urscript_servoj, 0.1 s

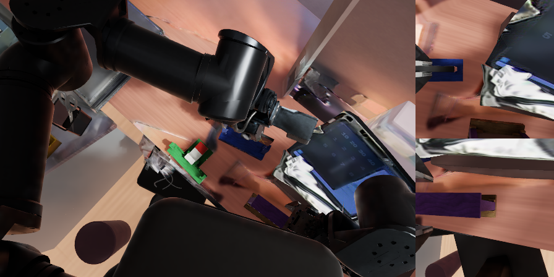R joints -78 -60 105 -148 69 -64 47, 163 -152 152, 6 17 -98, -95 31 0, 54. L joints -79 21 -94 -113 54 71 -23, 340 -35 153, -4 -26 -97, -99 17 0, 7. Camera 154 28 853, 19 6 -98, 31 -95 0
servoj([-1.3606, -1.0455, 1.8340, -2.5873, 1.2114, -1.1106, 0.8172]) # right
rq_move(127) # right
servoj([-1.3872, 0.3734, -1.6402, -1.9685, 0.9505, 1.2367, -0.4078]) # left
rq_move(238) # left

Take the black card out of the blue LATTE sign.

servoj([-1.4088, 0.3623, -1.6524, -1.9409, 0.9415, 1.2422, -0.4408]) # left
rq_move(255) # left
